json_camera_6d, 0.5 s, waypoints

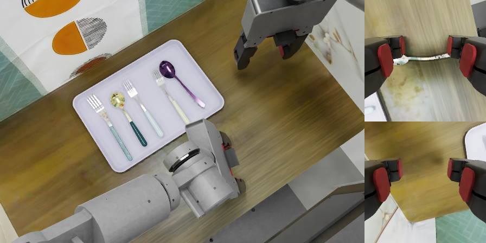R 224 -180 995, 0 24 97, -97 23 -6, 106. L 136 121 1011, 31 15 94, 24 94 -23, 106. Camera 1032, 0 -25 -97
{"right": {"position": [0.224, -0.180, 0.995], "rotation": [0.234, 0.943, -0.236, -0.972, 0.226, -0.060], "gripper": 0.106}, "left": {"position": [0.136, 0.121, 1.011], "rotation": [0.920, -0.299, -0.254, 0.243, 0.943, -0.229], "gripper": 0.106}}

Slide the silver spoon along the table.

{"right": {"position": [0.222, -0.179, 0.995], "rotation": [0.239, 0.942, -0.236, -0.971, 0.231, -0.061], "gripper": 0.106}, "left": {"position": [0.133, 0.122, 1.011], "rotation": [0.921, -0.301, -0.247, 0.247, 0.942, -0.229], "gripper": 0.106}}
